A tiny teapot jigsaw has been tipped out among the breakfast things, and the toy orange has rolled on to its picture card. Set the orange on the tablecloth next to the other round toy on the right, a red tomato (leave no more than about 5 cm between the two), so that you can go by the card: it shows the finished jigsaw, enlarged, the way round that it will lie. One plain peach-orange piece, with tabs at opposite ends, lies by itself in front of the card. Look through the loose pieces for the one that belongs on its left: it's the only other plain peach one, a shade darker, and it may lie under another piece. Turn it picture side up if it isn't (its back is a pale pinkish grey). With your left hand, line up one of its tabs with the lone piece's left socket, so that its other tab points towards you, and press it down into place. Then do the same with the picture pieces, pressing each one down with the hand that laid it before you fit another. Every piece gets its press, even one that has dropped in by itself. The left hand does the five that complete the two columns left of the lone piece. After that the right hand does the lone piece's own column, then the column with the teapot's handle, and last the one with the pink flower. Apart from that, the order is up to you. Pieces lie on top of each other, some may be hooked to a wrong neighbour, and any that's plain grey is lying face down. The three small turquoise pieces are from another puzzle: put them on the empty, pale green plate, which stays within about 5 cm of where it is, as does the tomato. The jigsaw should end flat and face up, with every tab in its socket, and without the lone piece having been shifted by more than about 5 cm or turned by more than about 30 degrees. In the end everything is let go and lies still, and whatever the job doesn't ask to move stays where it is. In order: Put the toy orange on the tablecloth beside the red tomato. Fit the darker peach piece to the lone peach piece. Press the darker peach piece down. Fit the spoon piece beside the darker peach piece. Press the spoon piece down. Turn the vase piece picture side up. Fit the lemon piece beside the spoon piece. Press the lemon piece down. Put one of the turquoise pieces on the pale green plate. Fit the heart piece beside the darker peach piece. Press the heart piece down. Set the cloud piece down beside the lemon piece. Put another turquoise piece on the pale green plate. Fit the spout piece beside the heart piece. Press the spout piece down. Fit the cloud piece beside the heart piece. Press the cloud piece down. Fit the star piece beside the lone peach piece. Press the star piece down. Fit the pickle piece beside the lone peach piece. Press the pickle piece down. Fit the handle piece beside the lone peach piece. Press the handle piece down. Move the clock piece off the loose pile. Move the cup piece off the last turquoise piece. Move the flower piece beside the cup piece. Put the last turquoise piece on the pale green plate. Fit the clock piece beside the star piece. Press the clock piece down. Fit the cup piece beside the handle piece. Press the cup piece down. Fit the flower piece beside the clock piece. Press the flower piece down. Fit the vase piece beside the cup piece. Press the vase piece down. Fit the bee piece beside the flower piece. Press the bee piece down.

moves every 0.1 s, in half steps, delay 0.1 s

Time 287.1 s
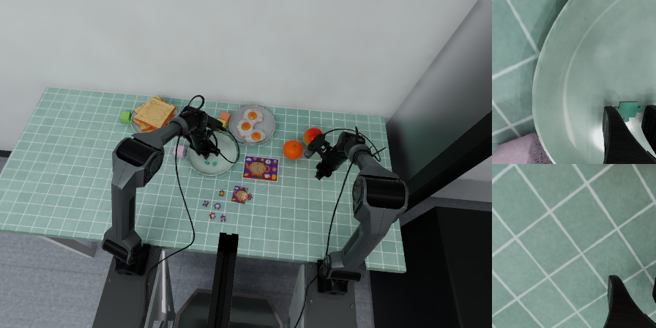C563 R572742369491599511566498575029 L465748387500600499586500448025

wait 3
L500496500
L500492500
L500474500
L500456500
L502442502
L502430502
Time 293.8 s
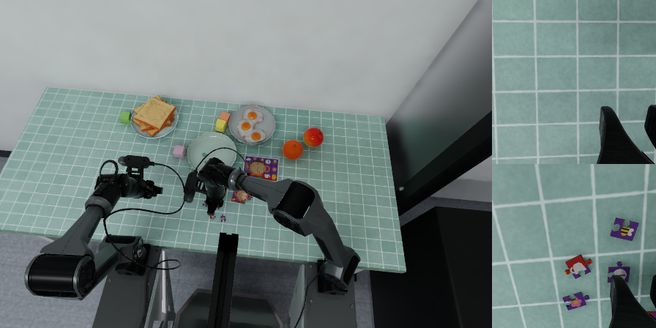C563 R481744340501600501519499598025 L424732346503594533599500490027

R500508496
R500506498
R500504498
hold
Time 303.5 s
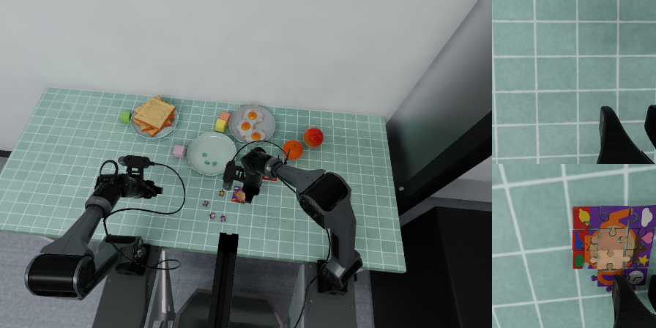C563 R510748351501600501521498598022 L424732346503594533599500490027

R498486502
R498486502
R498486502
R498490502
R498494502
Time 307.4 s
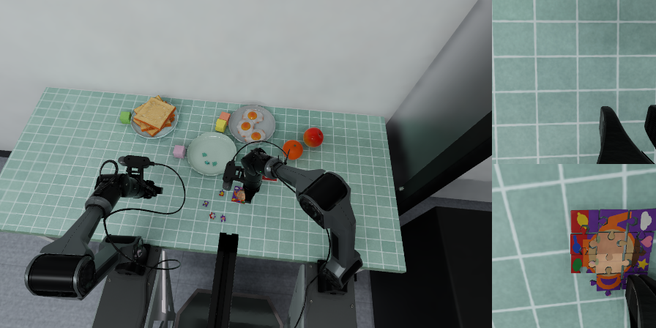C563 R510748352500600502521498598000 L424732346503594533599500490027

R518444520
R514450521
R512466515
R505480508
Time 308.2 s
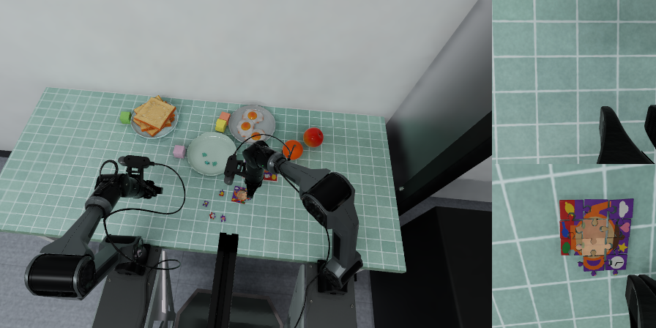C563 R512742354501600501521498598000 L424732346503594533599500490027

R502492504
R500496502
hold
hold
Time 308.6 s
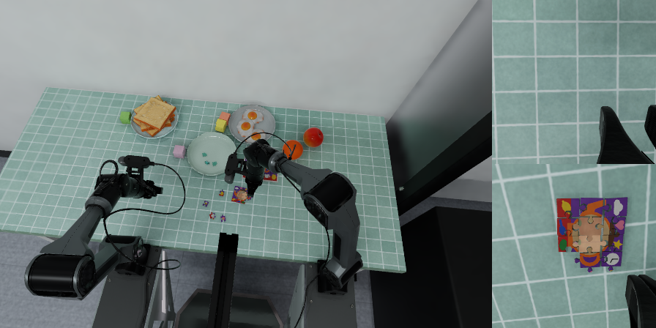C563 R512741354501600502521498598000 L424732346503594533599500490027

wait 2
R481496486500516500525
R461494472498532500525
R429494449498558500517
R405496431498574500500
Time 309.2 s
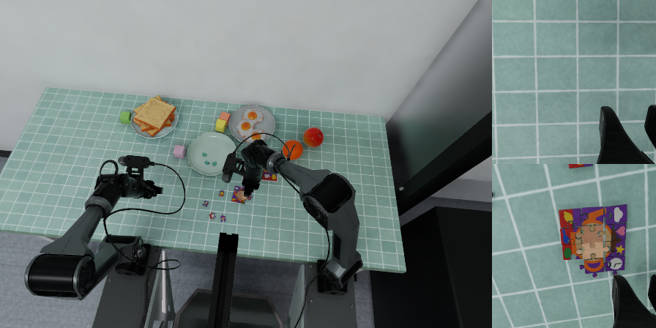C563 R509740352501600502531498595023 L424732346503594533599500490027

R387502417496590500500
R381510411494600501500
R385518411494600501500
R389522415496598500500
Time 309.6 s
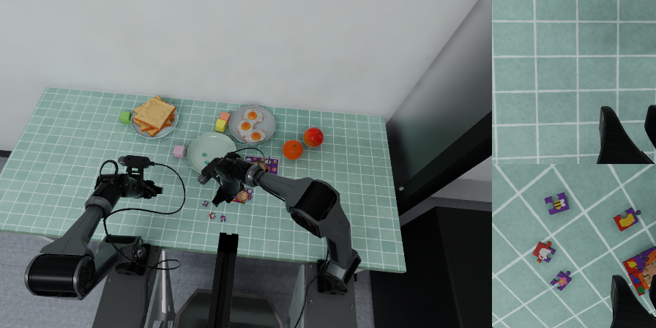C563 R492738342500600502565499576024 L424732346503594533599500490027

R409524429496582498500
R428524441496566498500
R464526463498540498500
R492530483498520496500
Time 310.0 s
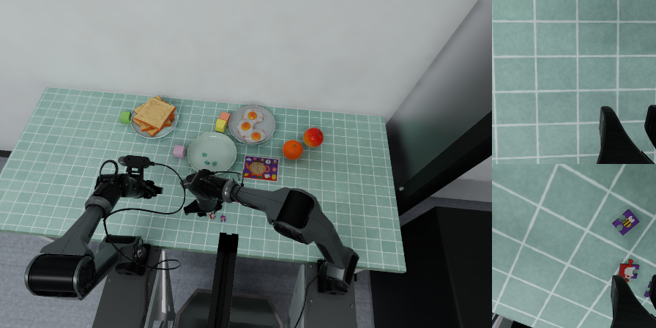C563 R475741329500600501594500535024 L424732346503594533599500490027

R505530493500508496500
R512532495
R510530495
R506524497
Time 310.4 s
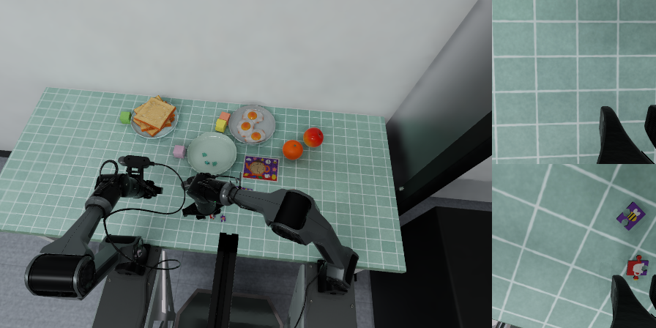C563 R475743327501600500595499530024 L424732346503594533599500490027

R502518500
R502518500
R502518498
R504516498
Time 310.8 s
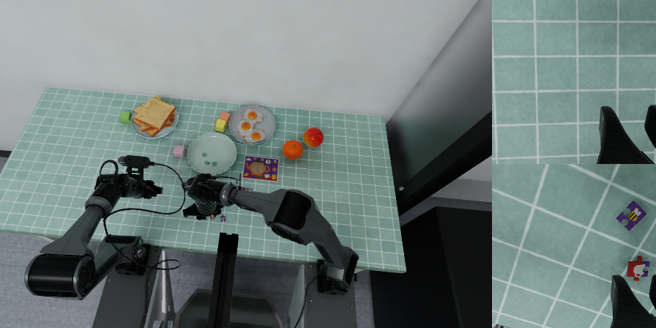C563 R475744327501600500596499530024 L424732346503594533599500490027

R502510498
R500504498
hold
hold
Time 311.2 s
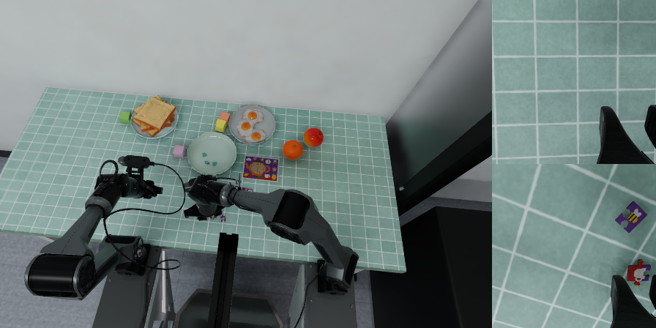C563 R476745327502600500596498529024 L424732346503594533599500490027

hold
R502506500
R506510499
R506512499500498500500
R508512499
R506512501
R508512501
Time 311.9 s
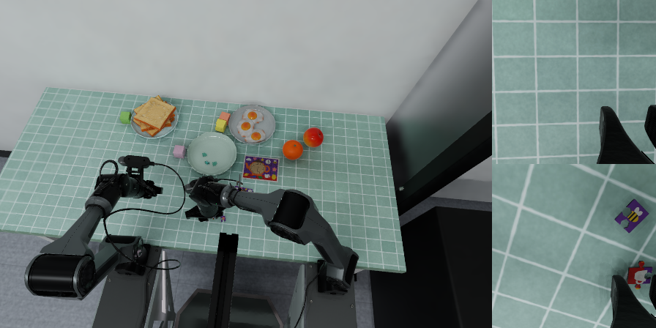C563 R477747327502600500596498529024 L424732346503594533599500490027

R508512503
R506508503
R504504504
R502502504
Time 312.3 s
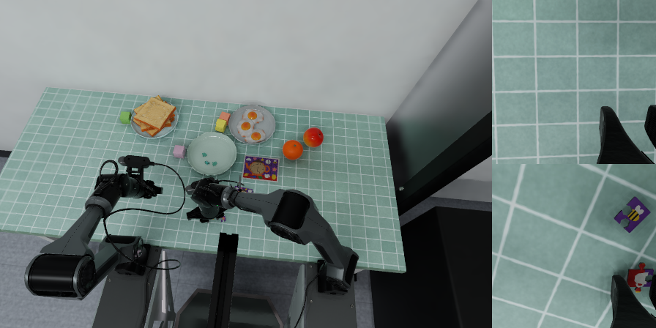C563 R477749327502600500596498529024 L424732346503594533599500490027

R502502504
R504502504
R504502504
R502502504
R502502504
R502502504
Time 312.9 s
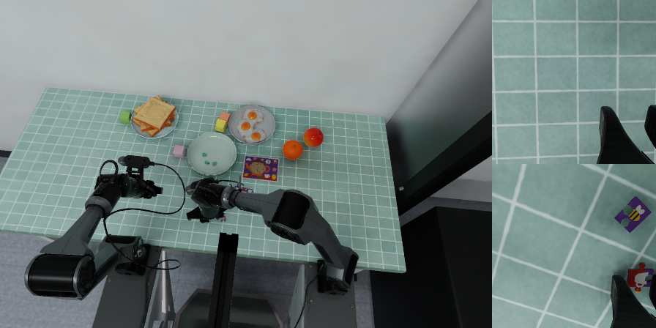C563 R477749327502600500595498530024 L424732346503594533599500490027

hold
hold
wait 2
R502500500498500500492
R502500500498500500492
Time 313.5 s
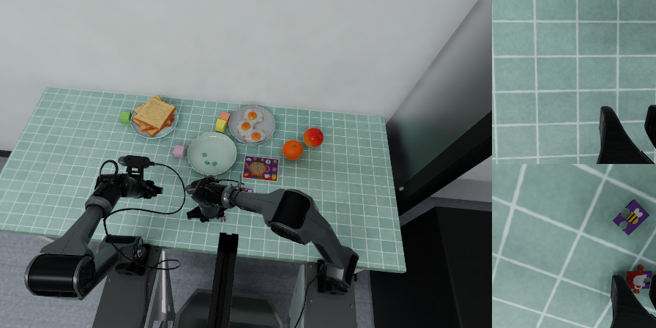C563 R477749327502600500595498530022 L424732346503594533599500490027

R500500498500500500495
R498500496
R498500496
R498500496
R498496496
R498492496
R500482496
R500470496
R500460496
R498450496
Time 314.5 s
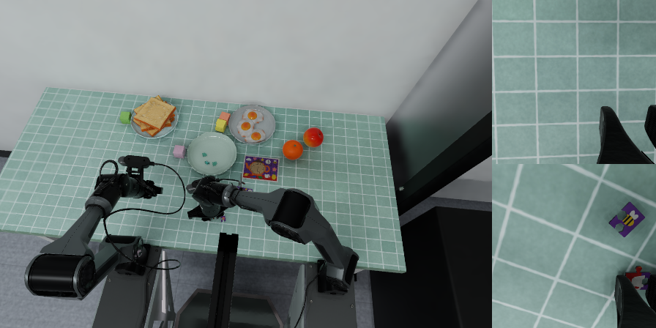C563 R478749328502600500595498530018 L424732346503594533599500490027

R494452499
R492460499
R492470499
R492474499
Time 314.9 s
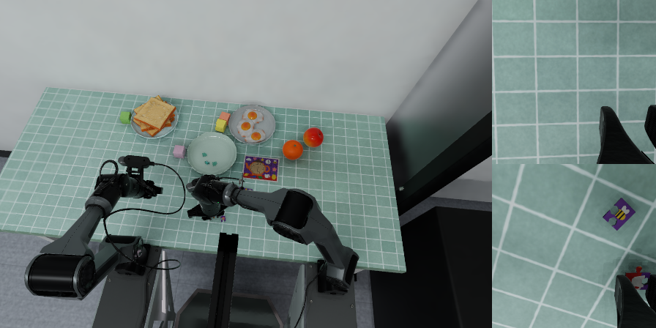C563 R478746328503600500595497530018 L424732346503594533599500490027

R492474499
R494478501
R496486500
R498494500
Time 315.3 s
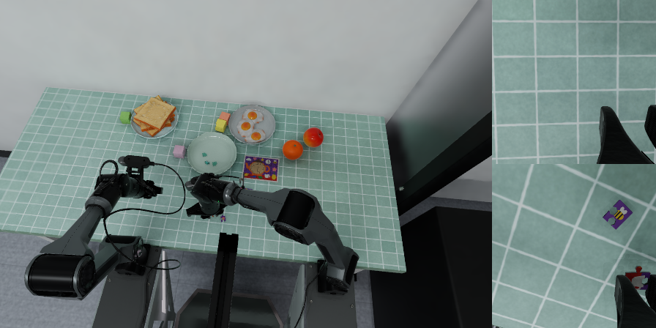C563 R478743328502600500595498530018 L424732346503594533599500490027

hold
hold
hold
R515496509500484500500
R530492517500470500500
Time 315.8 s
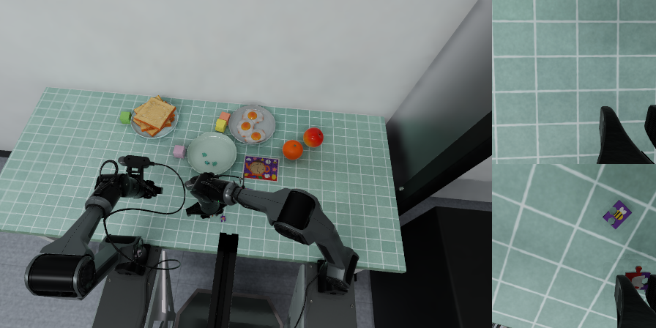C563 R478742328501600500595499530018 L424732346503594533599500490027

R555490531500442498500
R577496545500426496500
R592502553500410496500
R598504557502400498500
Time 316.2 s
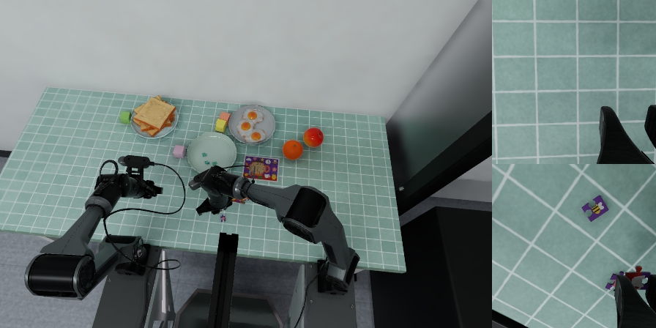C563 R486740333503600500582498558018 L424732346503594533599500490027

R594508557502400500500
R588512556502402500500
R571516547502420502500
R558518538502434502500
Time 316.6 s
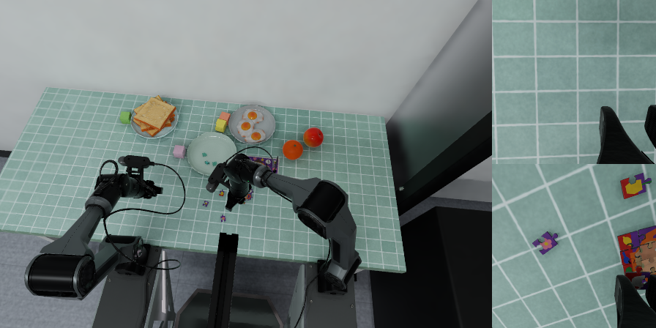C563 R500740340503600500547498588018 L424732346503594533599500490027

R536522519502460502500
R518524502502480502500
R508524495502492502500
R503522494
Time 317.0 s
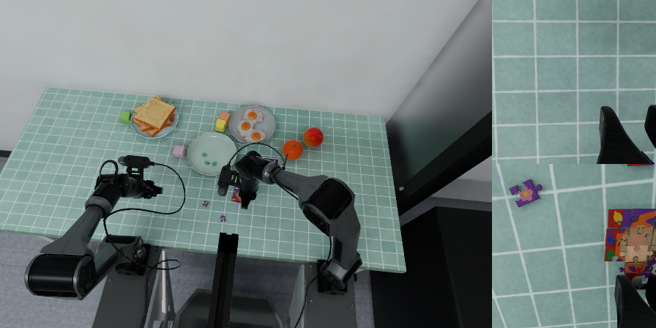C563 R508742344503600501520499598018 L424732346503594533599500490027

R502516496
R500512498
R500508500
R500508500
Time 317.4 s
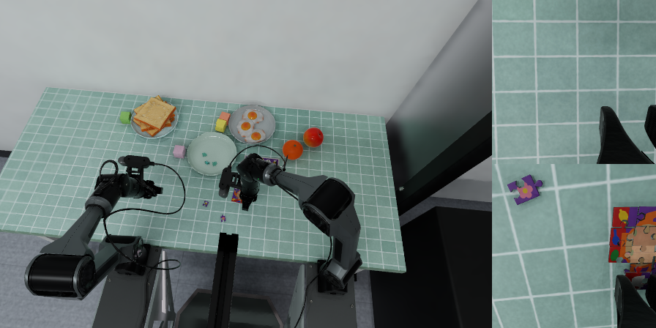C563 R508744344502600501520498598018 L424732346503594533599500490027

R500508500
R500506500
R500506500
R500504500
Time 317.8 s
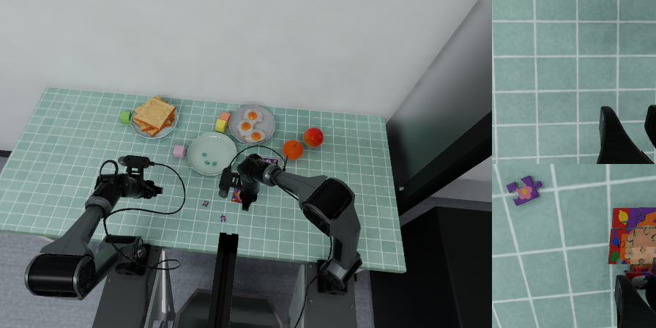C563 R508744344502600502520498598018 L424732346503594533599500490027

hold
hold
hold
R501506494
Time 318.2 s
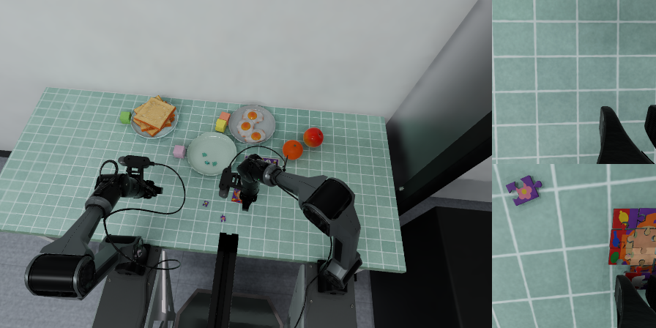C563 R508745344501600502520498598018 L424732346503594533599500490027

R501512490
R501510492
R499510492
R499510492
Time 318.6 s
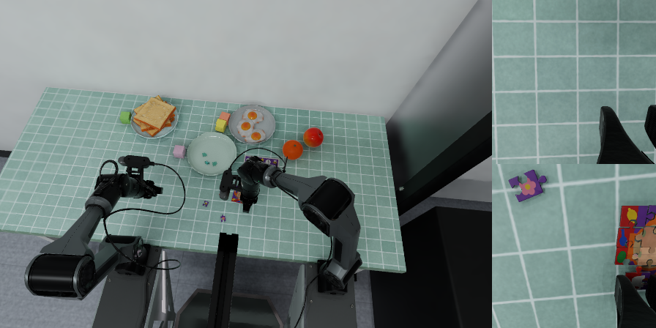C563 R508746343502600502519498598018 L424732346503594533599500490027

R499512492
R501512492
R499508494
R500506496
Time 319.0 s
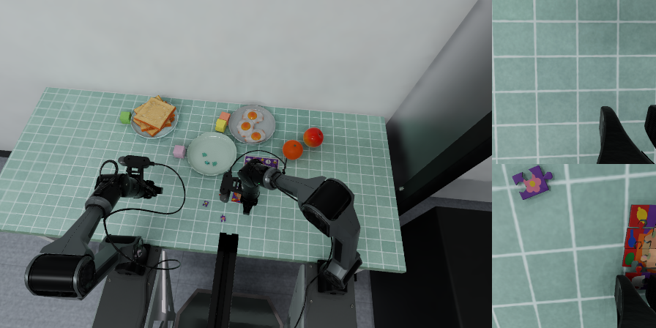C563 R508748342501600502518498598018 L424732346503594533599500490027

hold
hold
hold
R500502498498504500505
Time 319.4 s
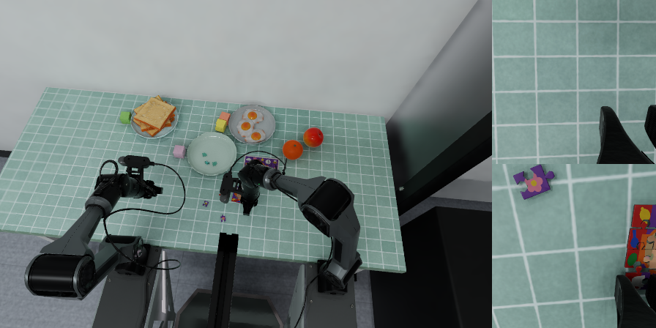C563 R508748341501600502518498598018 L424732346503594533599500490027

R500502500498502500505
hold
hold
hold
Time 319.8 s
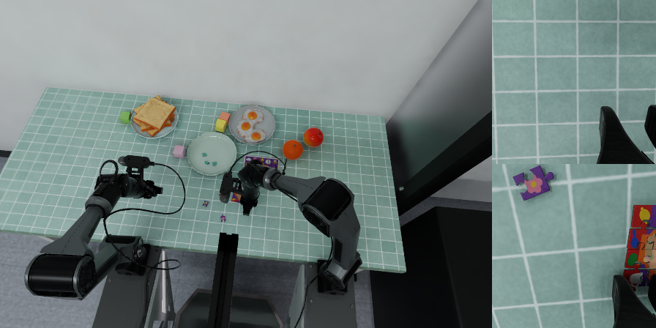C563 R508748341501600502519498598022 L424732346503594533599500490027

hold
R500496500
R500490500
R498486498
R496482498
R496482500
R498484502
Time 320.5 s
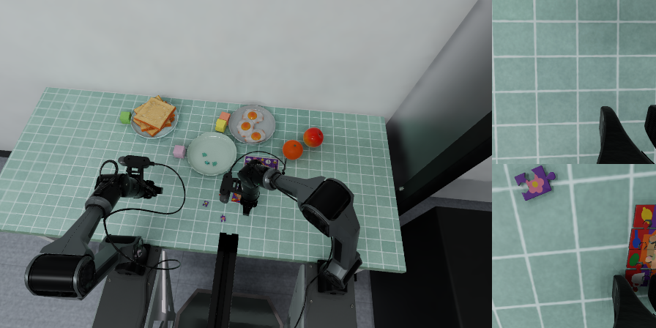C563 R508748341502600501519499598022 L424732346503594533599500490027

R496484502
R496486502
R496486502
R498486502
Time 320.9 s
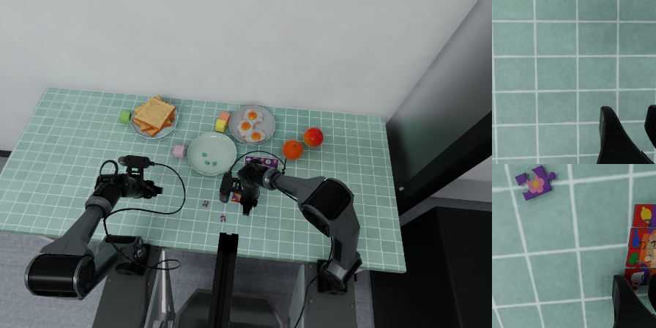C563 R508747341502600501519499598022 L424732346503594533599500490027

R498488500
R498492500
hold
hold
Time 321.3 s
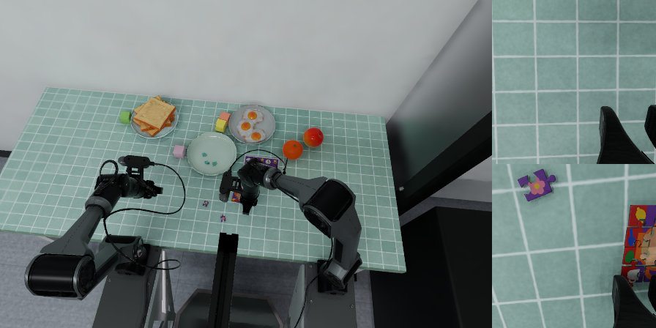C563 R508746341501600502519498598022 L424732346503594533599500490027

hold
hold
R502504500500500500478
R502510502500500500478
R502514502500500500490
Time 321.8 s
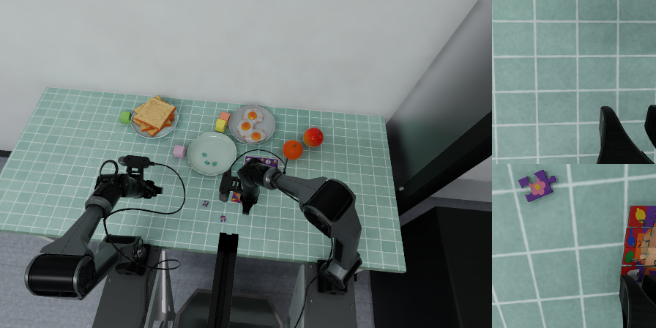C563 R508746341501600502519498598005 L424732346503594533599500490027

R502516502
R504520500
R504524498
R506528497
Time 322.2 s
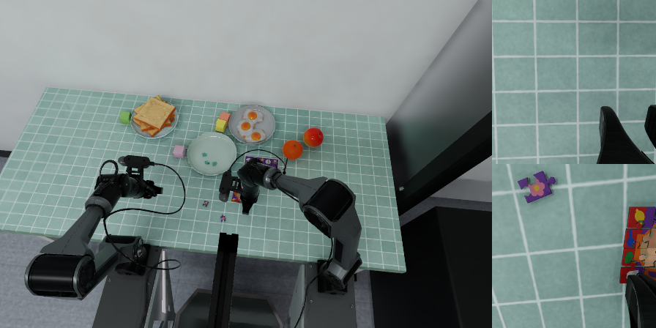C563 R508746341501600502519498598000 L424732346503594533599500490027

R506532495
R508534495
R506530497
R506524497
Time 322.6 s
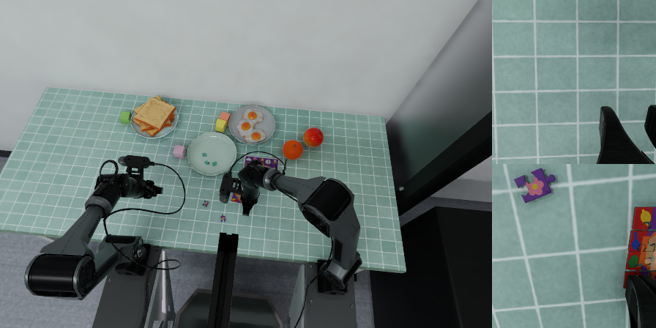C563 R508748341501600502519498598000 L424732346503594533599500490027

R506520497
R506520497
R506520497
R506520495
R506520495
R506518495
R506518497
R506518497
R506518495
R504518496
R504518496
R506518495
R506518497
R506518497
R502508498
R500498500
R502486500
R502476500
R509460511
R516444521
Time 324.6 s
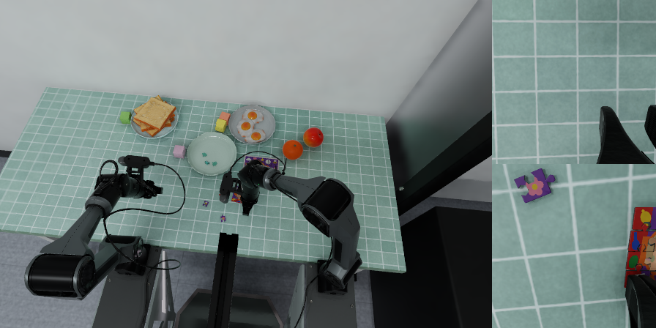C563 R508748341501600502519498598000 L424732346503594533599500490027

R514452521
R510466515
R505480508
R503484506
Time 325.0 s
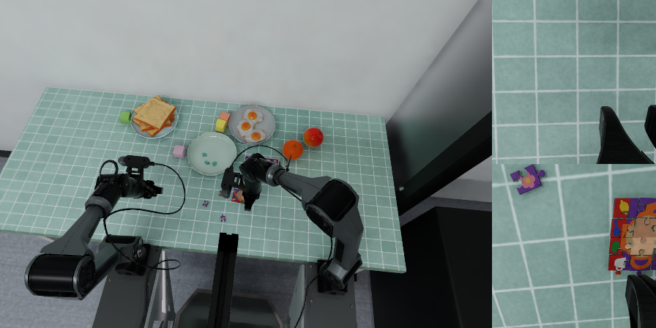C563 R510743343502600501519499598000 L424732346503594533599500490027

R503484506
R503484506
R501488506
R500492504
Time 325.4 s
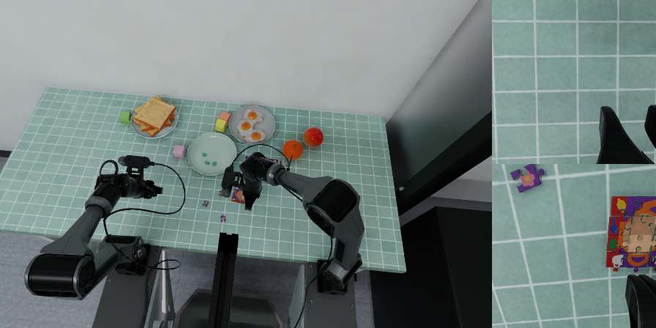C563 R510742344501600501519498598000 L424732346503594533599500490027

hold
hold
hold
hold
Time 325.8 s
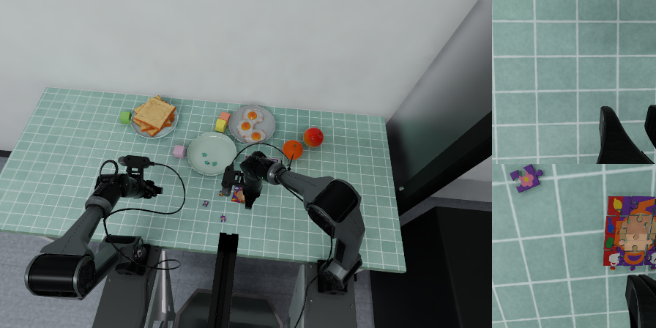C563 R510741344501600501519498598000 L424732346503594533599500490027

R472496485500490500530
R445492469502478500530
R407496449502462500522
R383506433500450498500
R389522435498452496500
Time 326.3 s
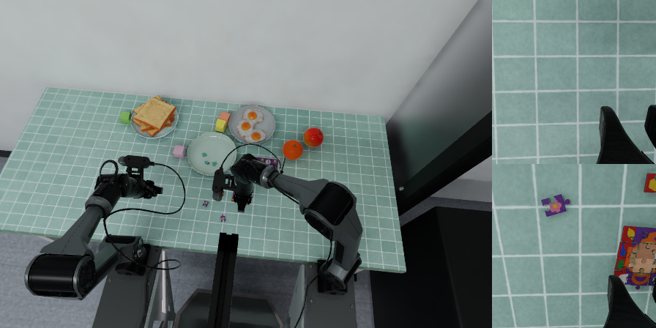C563 R500739340499600503507497600029 L424732346503594533599500490027

R406532439498458496500
R445534455498474496500
R479534470498488496500
R498530482
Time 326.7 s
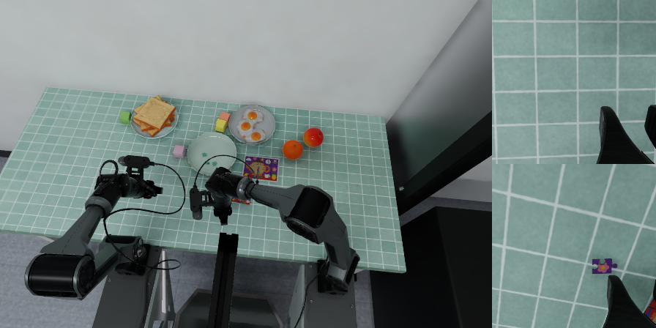C563 R486742332499600503486497599030 L424732346503594533599500490027

R503530486
R503528486
R501524490
R499520492
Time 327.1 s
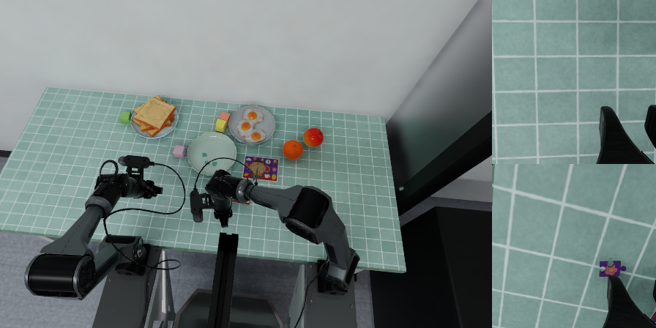C563 R486743331500600502485498599030 L424732346503594533599500490027

R499518492
R499518492
R499514492
R500510496
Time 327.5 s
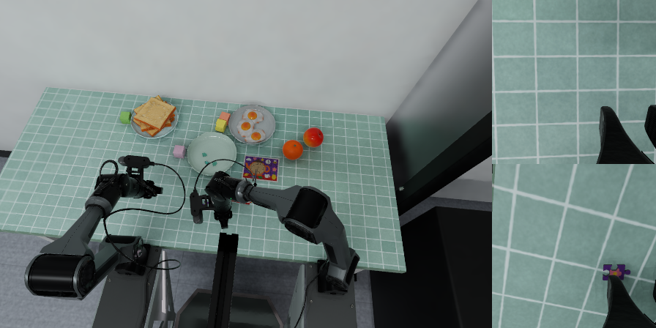C563 R486745330500600502484498599030 L424732346503594533599500490027

R500504498
hold
hold
hold
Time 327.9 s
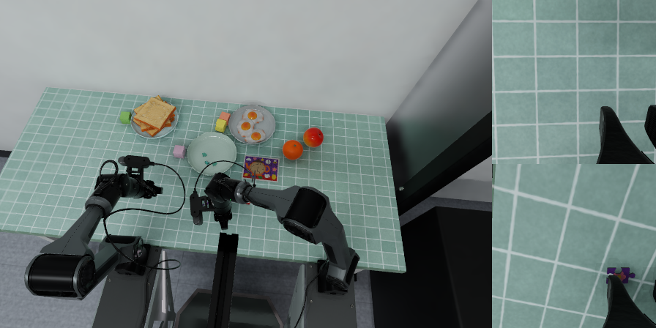C563 R486746329501600502485498599030 L424732346503594533599500490027

R502504496
R503510492
R503510492
R501510494
R501510494
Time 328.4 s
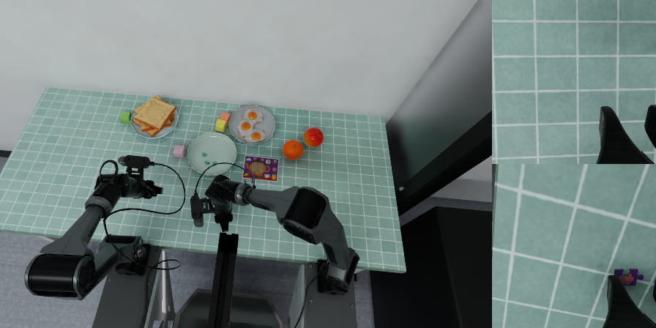C563 R487747328501600501485499599030 L424732346503594533599500490027

R501510494
R503512494
R502508496
hold
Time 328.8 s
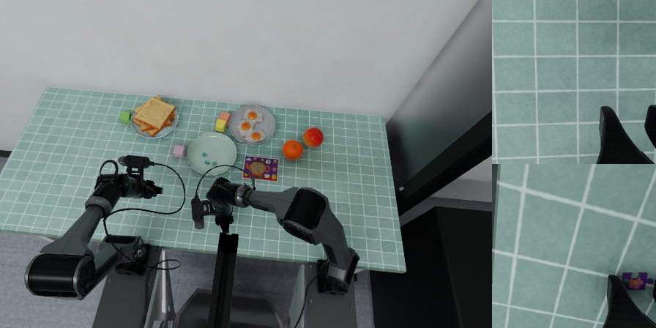C563 R487749327501600502485499599030 L424732346503594533599500490027

hold
hold
R500502500502500500491
R500502500502500500491
R500502500500500500494
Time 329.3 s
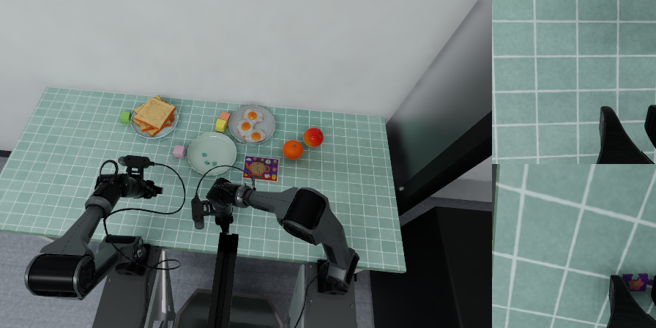C563 R487749327500600502485498599025 L424732346503594533599500490027

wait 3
R502496500
R502492500
R502482500
R502472500
R502460500
R500448502
